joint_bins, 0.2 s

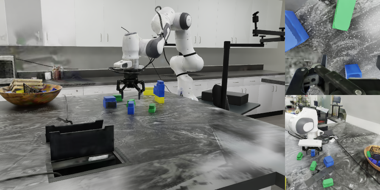R joints 4 18 1 -109 -1 127 -30, 614 43 57, -2 -2 -100, -55 84 -1, 88. Camera 1552 961 325, -73 -65 -18, -67 75 1

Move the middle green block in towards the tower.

126 120 126 117 129 131 130 254
